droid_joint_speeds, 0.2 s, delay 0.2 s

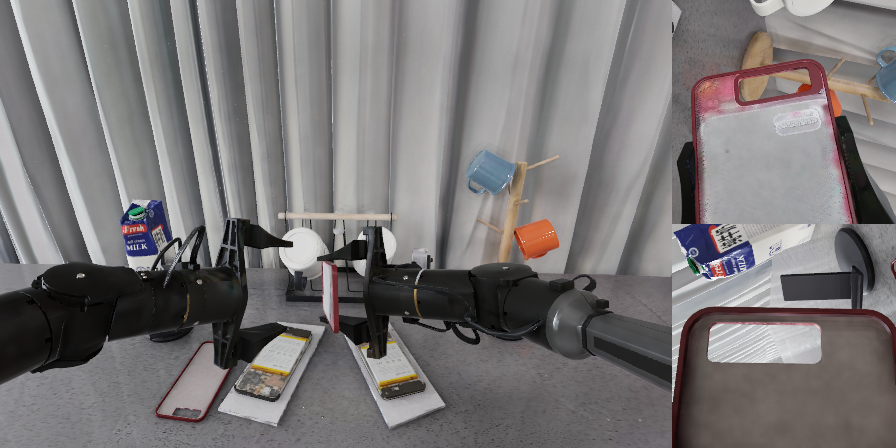R joints 19 109 -85 88 38 12, 459 -3 188, 51 82 -27, -43 -3 -90, 75. L joints -20 89 -70 -74 23 -20, 415 69 219, 70 -63 -33, 35 -9 93, 99. Camera 5 -8 476, 92 0 -39, 0 -100 0

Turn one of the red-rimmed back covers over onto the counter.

[0.00, -0.01, 0.01, 0.02, 0.00, -0.04, 0.30, -0.14, 0.04, -0.02, -0.13, -0.12, -0.05, 0.00]
